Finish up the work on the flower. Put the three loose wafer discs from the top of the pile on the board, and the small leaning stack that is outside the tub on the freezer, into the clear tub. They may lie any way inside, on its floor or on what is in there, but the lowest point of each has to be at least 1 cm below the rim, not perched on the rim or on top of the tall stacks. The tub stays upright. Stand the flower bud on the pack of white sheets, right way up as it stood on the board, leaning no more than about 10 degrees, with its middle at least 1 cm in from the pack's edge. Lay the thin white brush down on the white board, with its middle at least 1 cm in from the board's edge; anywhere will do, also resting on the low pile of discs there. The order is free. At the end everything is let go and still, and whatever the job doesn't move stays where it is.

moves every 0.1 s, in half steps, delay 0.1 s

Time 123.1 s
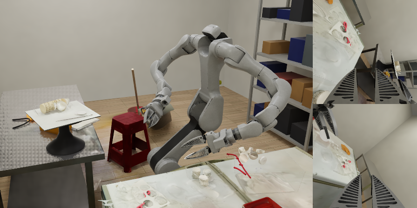C520 R491669637473518405436423504028e515639803 L534683590410541512464412531051e661611634

R522510485501492504500 L491494501507496505500
R526510482500490506500 L491496501508496507500
R529512478501490509500 L489494500508496507500
R528512480501490509500 L488492498508496507500
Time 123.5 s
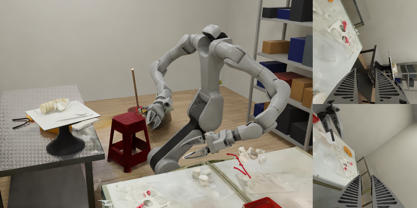C520 R494670634477517404439421501028e514639800 L533682590408537512466409526051e660612634

R529510478501490509500 L489492500508496507500
R529512478501490509500 L489494500510496508500
R529512478499490508500 L489492500510494508500
R522510485500492506500 L491492501507496505500
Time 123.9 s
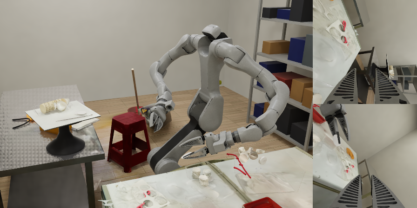C520 R499672630481516403444417498028e514640797 L532682590406533511469407520051e659614634

R522508485500492506500 L491494501507496505500
R526508482502492507500 L489494500508496507500
R528512480501490509500 L490496499510496508500
R528512480501490509500 L488492498510496508500
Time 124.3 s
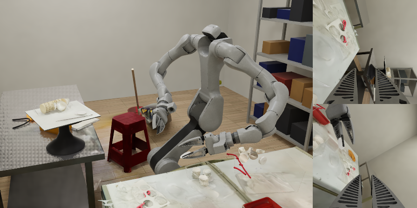C520 R502673626485515402448415495028e513640794 L531682590405530510472405514051e659616635

R528514480501490509500 L487490500508496507500
R531512479501490509500 L489492502508496507500
R530512481501490509500 L489494500511496506500
R524510485500492506500 L492494499507496505500
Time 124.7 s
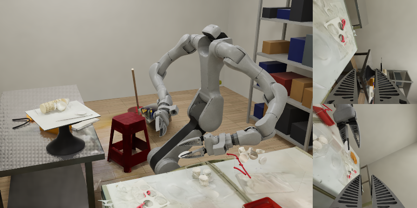C520 R507675623490514402453412492028e513641791 L529681589404526509475404508051e658618635

R524510485500492506500 L491494501507496505500
R528512482502490507500 L489492500508496507500
R528510480501490509500 L488492498508496507500
R528512480501490509500 L488492498508496507500
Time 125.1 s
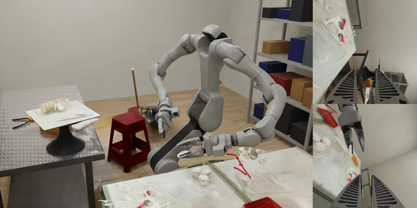C520 R510676620494514401458410490028e512641787 L528680589403523507478403503051e657619635

R530512481499490508500 L490494499510496508500
R530512481499490508500 L490494499510496508500
R528512482501490509500 L489490500508496507500
R524508485502492507500 L491490501506496506500
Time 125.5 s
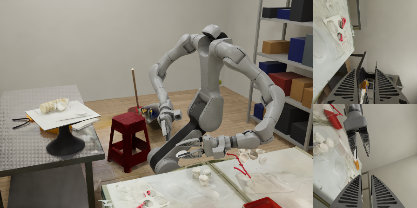C520 R515678616498513401463408488028e512641783 L526680589402518506481402497051e656621636

R522508487502492507500 L493494502507496505500
R524512487500492506500 L491494501507498505500
R521512488500492506500 L490494499507498505500
R520510490500492506500 L492492499504498506500
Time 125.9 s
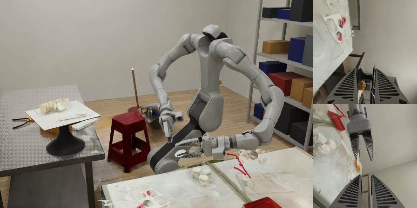C520 R518679613502513401467407487028e512641780 L525680589401516504484402493051e655623636

R519508490501494504500 L493494502504498506500
R518508491501494504500 L493496502505498504500
R517508493501494504500 L493496502
R515508495501494504500 L493494502505498504500
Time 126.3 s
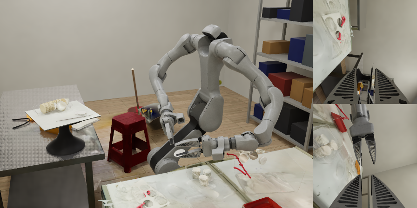C520 R520680611504513401470406486028e512641778 L525679588401514503485402490051e655624637

R515506495501496504500 L493494502505498504500
R515506495501496504500 L494496500
R512508496 L494496498503498503500
R510508497501496504500 L496496499
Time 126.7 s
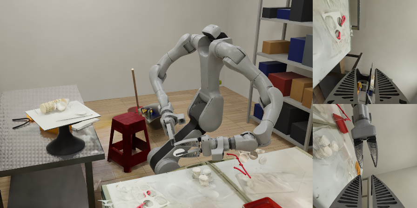C520 R521680610506513401472405486028e512641777 L524679589401513503487402488051e655624637

R510506497 L496496499
R510506497 L496496499503498503500
R511506498501496503500 L496496499
R511508498
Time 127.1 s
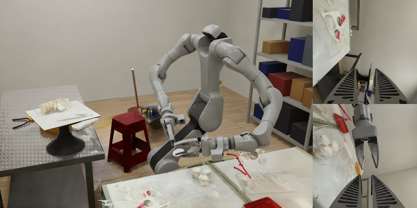C520 R522681609506513401473405485028e512641776 L524679589401512502488402487051e654625637

R511508498
R511508498501496503500 L498500499502498501500
R511508498
R511508500501496503500 L497500501502500501500
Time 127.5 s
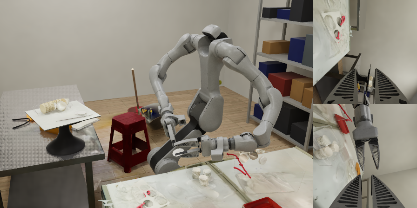C520 R523681609507513401474405485028e512641775 L524679588401511501489402486051e654625637

R513508500
R511508500501496504500 L497498501503500503500
R511508498501496504500
R510506497
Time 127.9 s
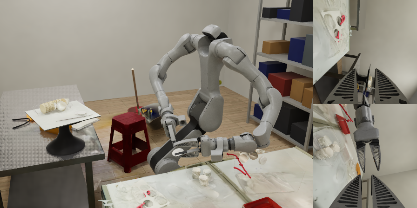C520 R524681608508514401475404485028e512641774 L523678588401510501490402485051e654625637

R509506499
R508506501
R508506503
R508506503
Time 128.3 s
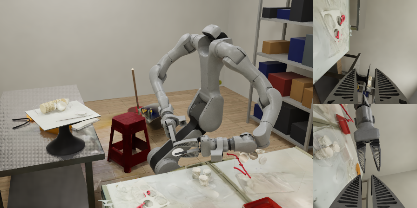C520 R524681608508513401476404485028e512641773 L523678588401510501490402485051e654626637

R508506503
R504502501
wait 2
R504502489
R505504480
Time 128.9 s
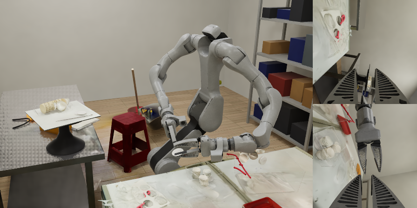C520 R525682607509514401476404484028e512641773 L523678588400510501490402485051e654626637

R504504476
R504502478
R503502480
R500500481
